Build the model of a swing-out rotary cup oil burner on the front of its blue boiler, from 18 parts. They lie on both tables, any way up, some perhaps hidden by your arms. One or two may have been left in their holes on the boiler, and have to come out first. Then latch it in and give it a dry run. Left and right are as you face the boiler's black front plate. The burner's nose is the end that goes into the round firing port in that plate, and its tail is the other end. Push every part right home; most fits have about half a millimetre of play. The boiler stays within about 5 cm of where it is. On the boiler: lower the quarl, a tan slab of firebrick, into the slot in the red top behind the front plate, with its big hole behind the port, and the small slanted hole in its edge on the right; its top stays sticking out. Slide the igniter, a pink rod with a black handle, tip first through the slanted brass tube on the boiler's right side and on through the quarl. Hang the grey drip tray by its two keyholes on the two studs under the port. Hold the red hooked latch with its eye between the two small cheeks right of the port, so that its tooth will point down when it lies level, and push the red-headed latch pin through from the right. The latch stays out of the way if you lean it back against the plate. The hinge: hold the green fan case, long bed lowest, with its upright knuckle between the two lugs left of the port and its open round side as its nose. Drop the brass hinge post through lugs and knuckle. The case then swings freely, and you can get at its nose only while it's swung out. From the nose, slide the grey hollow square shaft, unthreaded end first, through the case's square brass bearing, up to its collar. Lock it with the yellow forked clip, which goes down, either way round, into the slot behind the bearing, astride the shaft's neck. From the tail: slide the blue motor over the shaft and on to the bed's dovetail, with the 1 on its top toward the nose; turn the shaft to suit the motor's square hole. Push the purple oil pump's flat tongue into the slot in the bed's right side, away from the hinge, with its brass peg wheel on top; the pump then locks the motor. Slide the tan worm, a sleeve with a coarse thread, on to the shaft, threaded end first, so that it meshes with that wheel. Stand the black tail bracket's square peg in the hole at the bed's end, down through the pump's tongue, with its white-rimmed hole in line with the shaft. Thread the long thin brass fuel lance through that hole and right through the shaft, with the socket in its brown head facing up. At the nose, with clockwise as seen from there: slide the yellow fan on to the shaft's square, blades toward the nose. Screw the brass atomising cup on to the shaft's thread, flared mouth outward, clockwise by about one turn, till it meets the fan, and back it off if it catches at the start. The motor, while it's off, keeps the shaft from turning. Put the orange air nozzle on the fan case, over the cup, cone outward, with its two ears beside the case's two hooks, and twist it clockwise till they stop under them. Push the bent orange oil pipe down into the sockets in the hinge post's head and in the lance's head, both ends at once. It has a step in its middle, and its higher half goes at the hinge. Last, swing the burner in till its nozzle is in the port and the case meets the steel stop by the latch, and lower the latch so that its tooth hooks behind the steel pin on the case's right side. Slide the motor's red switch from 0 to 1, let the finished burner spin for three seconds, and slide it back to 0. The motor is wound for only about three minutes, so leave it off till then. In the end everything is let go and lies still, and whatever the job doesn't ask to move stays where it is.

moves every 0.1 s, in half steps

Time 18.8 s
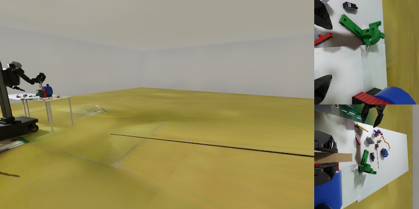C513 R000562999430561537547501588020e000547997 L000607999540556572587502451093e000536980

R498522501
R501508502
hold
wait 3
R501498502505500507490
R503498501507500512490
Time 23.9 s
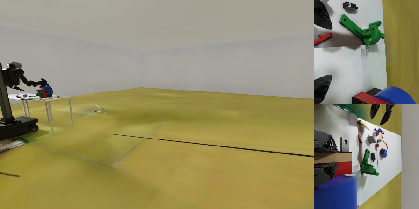C513 R000589999423550540546500589020e000556988 L000607999540556572587502451093e000536980

R500520500
R500518500
R500518500
R500516500
R500514500
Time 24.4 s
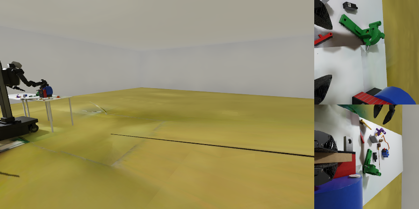C513 R000593999423550540547500589020e000557988 L000607999540556572587502451093e000536980

R500512500
R500514500
R500512500
R500506500
R500506500
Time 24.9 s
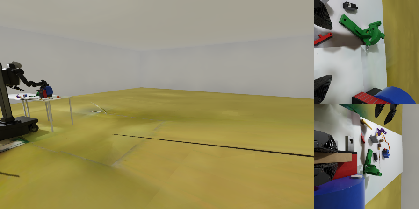C513 R000594999423550540546500589020e000557988 L000607999540556572587502451093e000536980

R500506500
R500506500
R500506500
R500506500
R500506500
R500506500
R500506500
R500506500
R500506500
R500506500
R500506500
R500502500500500500490
R498500501
R498500501500500500514
R500500500500500500512
R500500500500500500510
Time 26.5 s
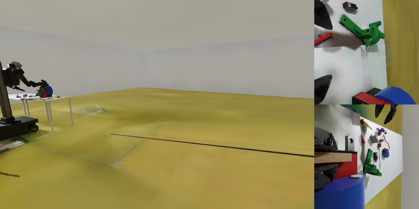C513 R000594999423550540546500589029e000557988 L000607999540556572587502451093e000536980

hold
hold
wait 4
R519488490
R537476480
R551468476
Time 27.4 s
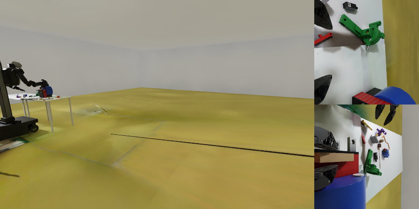C513 R000592999423550540546500589031e000556986 L000607999540556572587502451093e000536980

R548468475
R548468475
R547468473
R547486456501498487511
R545506437500496474511
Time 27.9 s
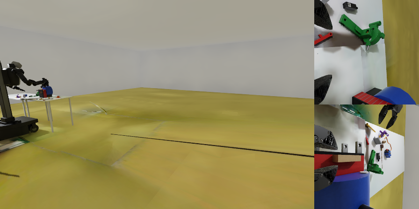C513 R000586999426554540545497589036e000551979 L000607999540556572587502451093e000536980

R532538417498494470508
R520560405501494471500
R511576398498496475500
R508578397497496477500
R507578397499496477500
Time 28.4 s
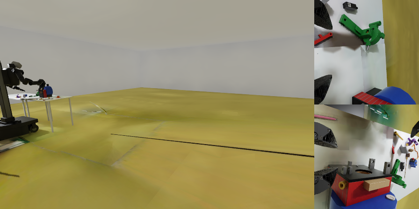C513 R000600999439569538540486591041e000545959 L000607999540556572587502451093e000536980

R507578399498496475500
R508576397496496476500
R510572396498496475500e466472425
R513564401499496477500e465474432
R510558411498498479500
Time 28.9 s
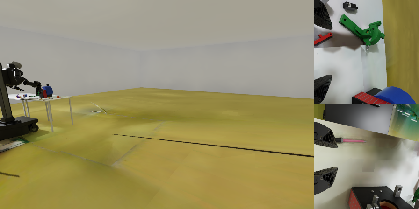C513 R000620999457583536532477592041e000537940 L000607999540556572587502451093e000536980

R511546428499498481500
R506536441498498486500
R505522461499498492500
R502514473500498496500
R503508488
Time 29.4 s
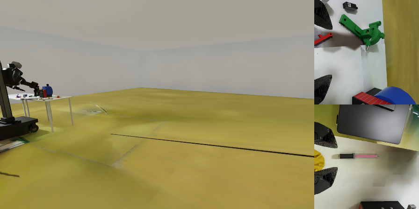C513 R000627999465587535527474593041e000533933 L000607999540556572587502451093e000536980

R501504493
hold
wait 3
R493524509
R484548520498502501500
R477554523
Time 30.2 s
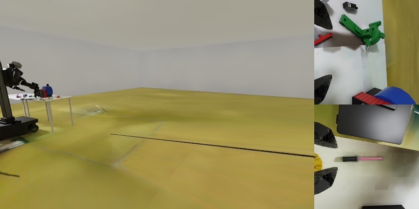C513 R000632999466587534528475593041e000535935 L000607999540556572587502451093e000536980

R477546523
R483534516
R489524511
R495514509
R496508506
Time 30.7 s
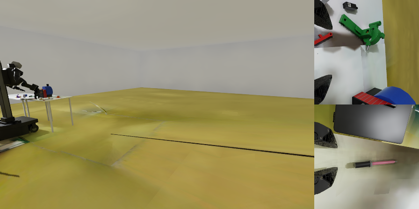C513 R000640999465587534528475593041e000541939 L000607999540556572587502451093e000536980

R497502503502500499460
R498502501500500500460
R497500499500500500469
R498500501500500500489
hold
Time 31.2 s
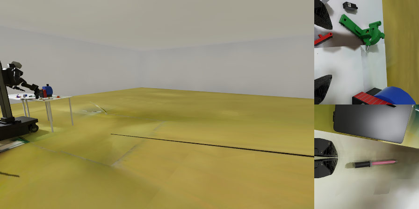C513 R000641999466587535528474592000e000541939 L000607999540556572587502451093e000536980

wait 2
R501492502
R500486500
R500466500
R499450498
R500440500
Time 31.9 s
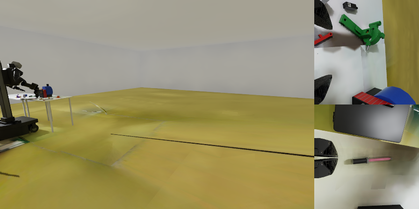C513 R000633999466587535529474592000e000539937 L000607999540556572587502451093e000536980

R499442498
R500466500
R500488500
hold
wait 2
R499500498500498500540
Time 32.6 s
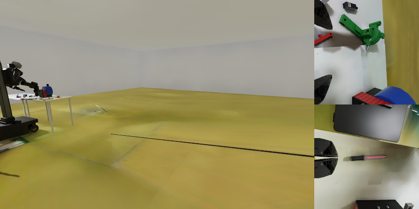C513 R000627999466587535528474592003e000536935 L000607999540556572587502451093e000536980

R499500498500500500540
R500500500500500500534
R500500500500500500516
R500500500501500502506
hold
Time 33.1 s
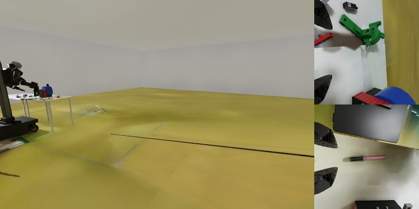C513 R000627999465587535528474592041e000536934 L000607999540556572587502451093e000536980

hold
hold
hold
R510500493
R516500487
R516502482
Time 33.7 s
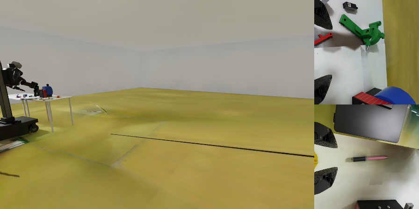C513 R000627999465587535528474592041e000535934 L000607999540556572587502451093e000536980

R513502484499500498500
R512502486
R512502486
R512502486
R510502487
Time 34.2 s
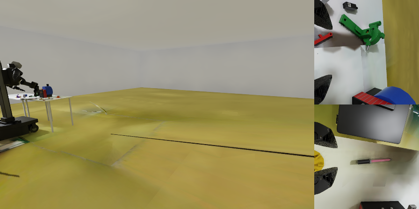C513 R000627999465587535528474592041e000533933 L000607999540556572587502451093e000536980

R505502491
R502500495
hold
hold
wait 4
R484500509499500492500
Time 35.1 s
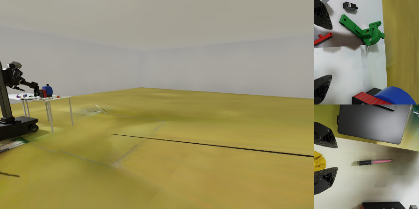C513 R000627999466587535528474592041e000533932 L000607999540556572587502451093e000536980

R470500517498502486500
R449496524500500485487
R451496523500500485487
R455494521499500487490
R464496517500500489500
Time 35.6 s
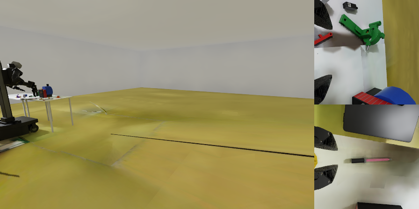C513 R000627999481592534525471592030e000537931 L000607999540556572587502451093e000536980

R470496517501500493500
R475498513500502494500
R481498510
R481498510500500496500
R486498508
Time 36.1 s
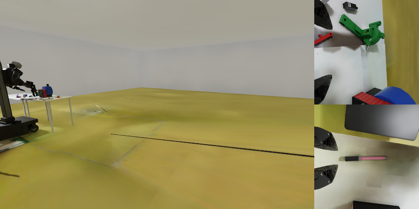C513 R000627999487593534524470592029e000540932 L000607999540556572587502451093e000536980

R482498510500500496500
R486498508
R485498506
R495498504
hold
